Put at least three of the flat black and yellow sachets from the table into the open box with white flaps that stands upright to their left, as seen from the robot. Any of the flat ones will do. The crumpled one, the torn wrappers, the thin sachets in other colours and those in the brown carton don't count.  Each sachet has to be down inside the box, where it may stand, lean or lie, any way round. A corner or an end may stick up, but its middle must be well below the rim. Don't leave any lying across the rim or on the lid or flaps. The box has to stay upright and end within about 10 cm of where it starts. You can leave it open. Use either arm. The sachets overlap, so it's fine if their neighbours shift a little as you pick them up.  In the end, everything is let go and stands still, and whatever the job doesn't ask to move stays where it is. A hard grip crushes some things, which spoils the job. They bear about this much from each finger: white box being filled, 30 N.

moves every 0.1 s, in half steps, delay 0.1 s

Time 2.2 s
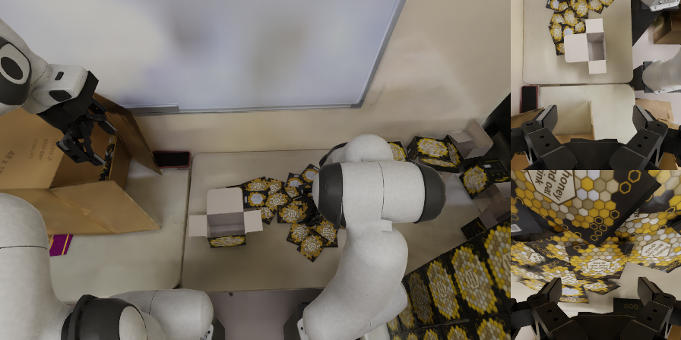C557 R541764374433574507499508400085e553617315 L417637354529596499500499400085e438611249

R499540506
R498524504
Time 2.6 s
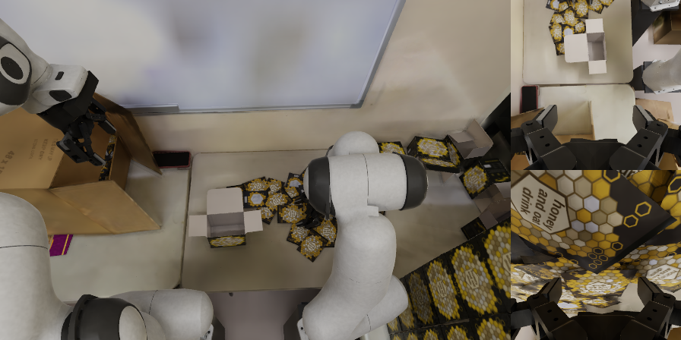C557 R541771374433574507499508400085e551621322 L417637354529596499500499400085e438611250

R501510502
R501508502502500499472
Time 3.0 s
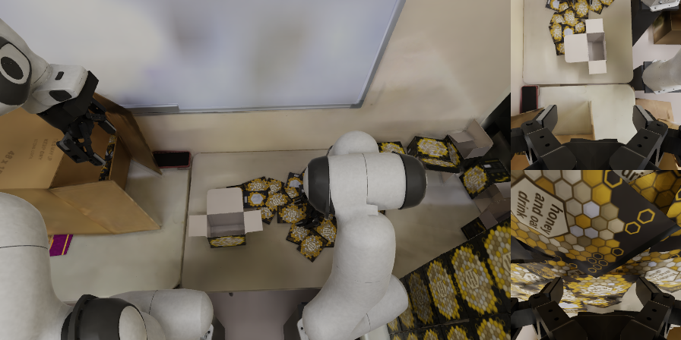C557 R541771374432573507499509400078e551621322 L417637354529596499500499400085e438611250

R502508499500500497483
R499512496500500497486
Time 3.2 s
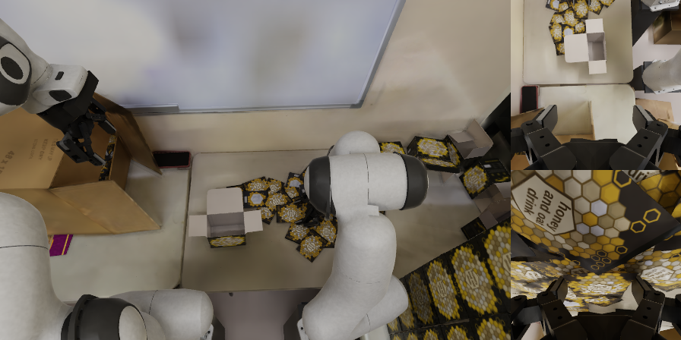C557 R541770375432573508499509400072e552621322 L417637354529596499500499400085e438611250

R500510497500500497486
R500510497500500497486
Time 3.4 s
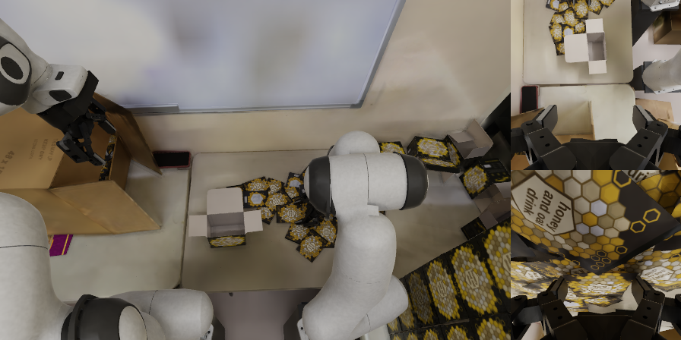C557 R541770375432573508499509400072e551621322 L417637354529596499500499400085e438611250

R500510497
R500510497
R500510497
R500510497
R500510497
R499484498
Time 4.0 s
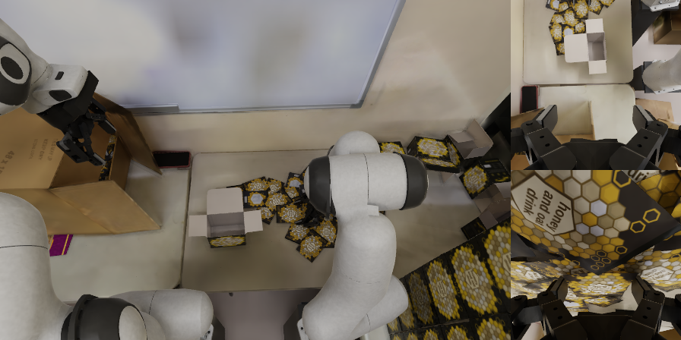C557 R541770375432573508499509400072e551621322 L417637354529596499500499400085e438611250

R499458498500500500490
R486422496499490496490
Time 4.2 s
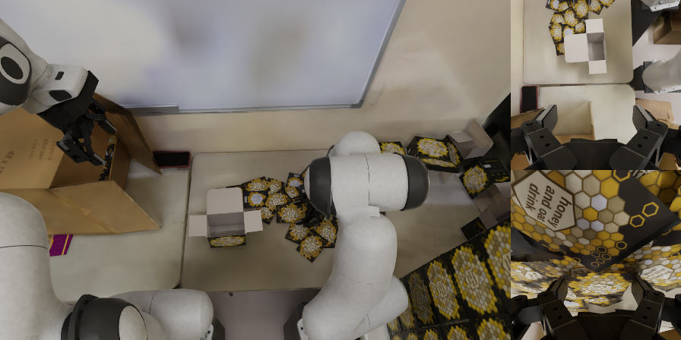C557 R541768375433574508499509400071e552620320 L417637354529596499500499400085e438611250

R478406489500482490490
R458402483500472482490
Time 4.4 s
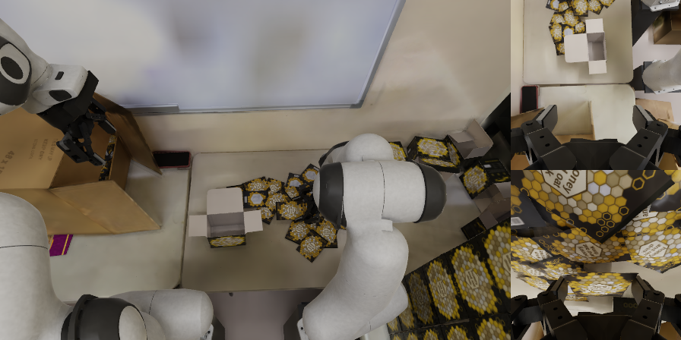C557 R539760375434575505504510401071e555615311 L417637354529596499500499400085e438611250

R448404478501466479490
R445408477503460475490
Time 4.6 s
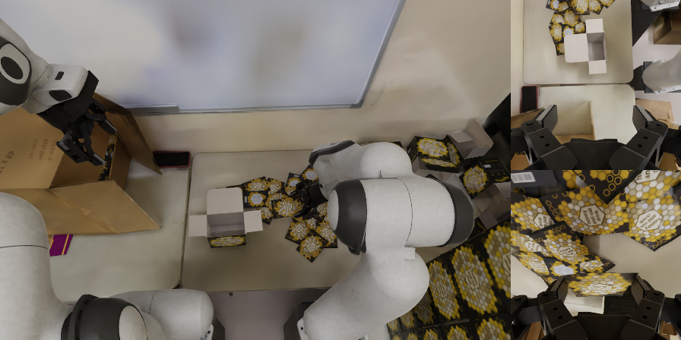C557 R534749373438579498516510402071e559610299 L417637354529596499500499400085e438611250

R444412479504458473490
R439430475507458474490
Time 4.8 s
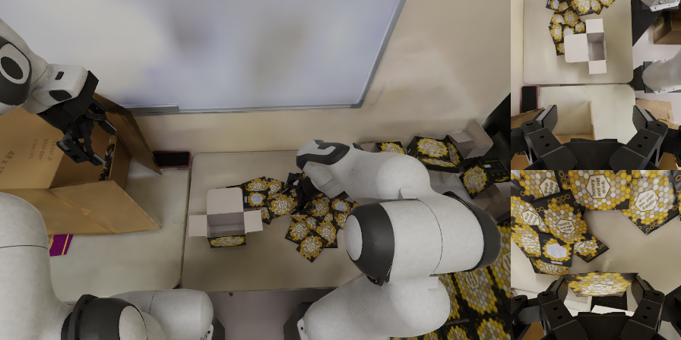C557 R528739371447584491532510406071e563608288 L417637354529596499500499400085e438611250

R437444474508456475490
R437460476511456476490
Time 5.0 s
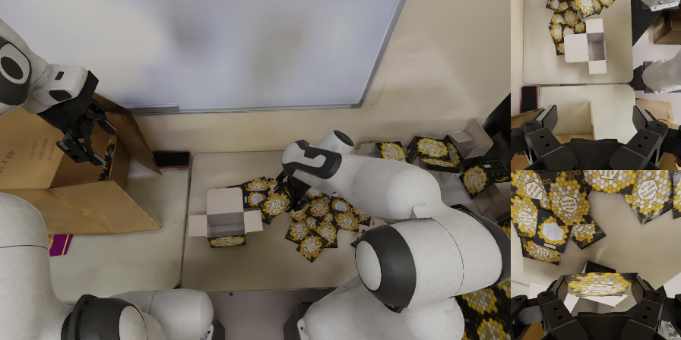C557 R521732368457589486548509413071e564607281 L417637354529596499500499400085e438611250

R437466479513456474490
R437478479515456477490
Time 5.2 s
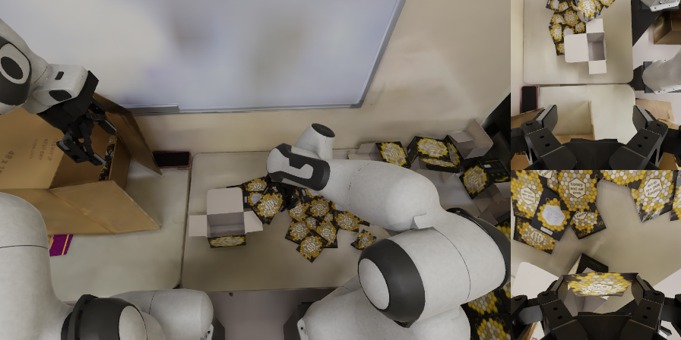C557 R514728366468593483563508423071e564607279 L417637354529596499500499400085e438611250

R437484479516456479490
R438492481519456479490
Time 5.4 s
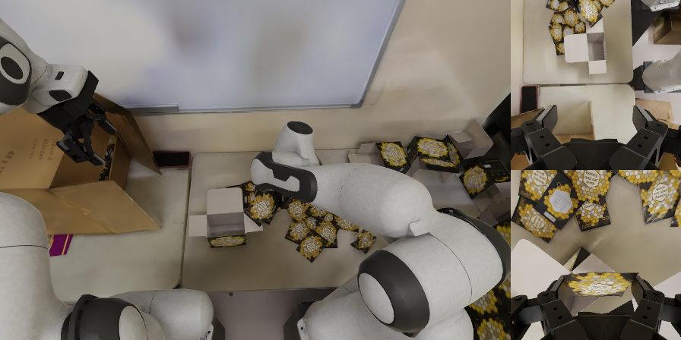C557 R508726363479596485576507436071e563607277 L417637354529596499500499400085e438611250

R434496482520456481490
R432502480523456484490
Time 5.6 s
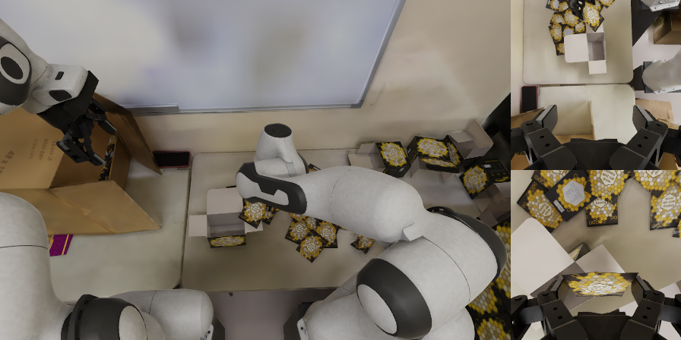C557 R501725361488599489587505450071e561607277 L417637354529596499500499400085e438611250

R434506482524456485490
R434506482525456490490
